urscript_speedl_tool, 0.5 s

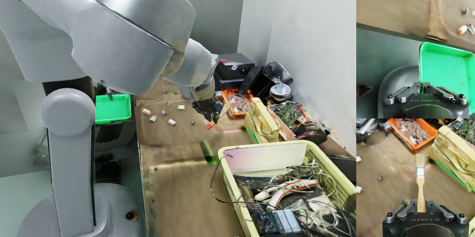R 115 473 727, 29 84 46, 85 1 -53, 17. L -319 594 1115, 35 79 -50, 15 -57 -81, 5. Camera 600, 0 54 84, 100 0 0

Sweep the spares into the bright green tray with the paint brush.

speedl(in_tool([0.010, -0.018, 0.032, 0.10, -0.03, -0.19]), a=5) # right
rq_move(255) # right
speedl(in_tool([0.006, -0.055, 0.112, 0.02, -0.03, -0.02]), a=5) # left
rq_move(255) # left
